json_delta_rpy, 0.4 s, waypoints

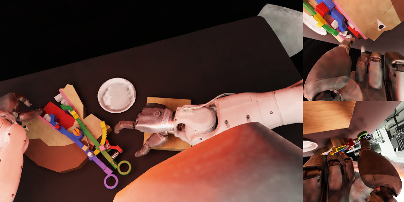R 354 62 83, -5 61 -79, -92 -34 -21, 79, tips -66 -47 199, -65 -141 200, -28 -77 96, -8 -81 89, 9 -88 81. L 570 320 74, 16 -24 -96, 79 61 -2, 30, tips -54 74 195, -52 114 196, -29 79 95, -10 81 92, 9 87 82. Camera 186 62 801, 34 -14 -93, -37 -93 0

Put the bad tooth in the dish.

{"right": {"rotation": {"roll": 0.0, "pitch": 0.0, "yaw": -0.1}, "grip": 0.86, "thumb": {"thumb_x": 0.1, "thumb_y": -0.5, "thumb_z": 0.1}, "index": {"index_x": 0.4, "index_y": 0.7, "index_z": 0.1}, "middle": {"middle_x": 0.1, "middle_y": 0.1, "middle_z": 0.1}}, "left": {"position": {"x": 5.0, "y": -7.8, "z": -35.8}, "rotation": {"roll": 0.2, "pitch": 0.2, "yaw": -0.1}, "middle": {"middle_x": 0.0, "middle_y": 0.1, "middle_z": -0.1}}}
